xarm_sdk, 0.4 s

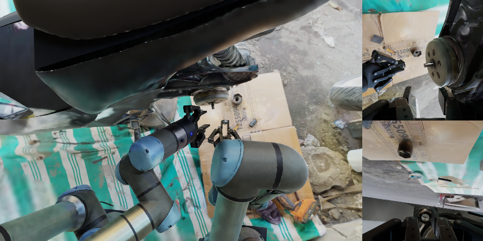R 478 -134 244, 94 -1 -33, -3 99 -11, 21. L 448 -35 427, 50 -49 -71, 86 29 41, 44. Camera 270 24 1219, 20 2 -98, 11 -99 0
right.set_servo_cartesian([478.2, -134.5, 244.4, -161.5, 69.7, -160.8])
right.set_gripper_position(205)
left.set_servo_cartesian([448.3, -34.9, 426.9, 150.2, 34.6, 90.5])
left.set_gripper_position(429)

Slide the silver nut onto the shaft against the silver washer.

right.set_servo_cartesian([468.4, -115.2, 259.3, -183.1, 75.6, -181.3])
right.set_gripper_position(0)
left.set_servo_cartesian([448.2, -34.9, 426.9, 150.2, 34.6, 90.6])
left.set_gripper_position(425)
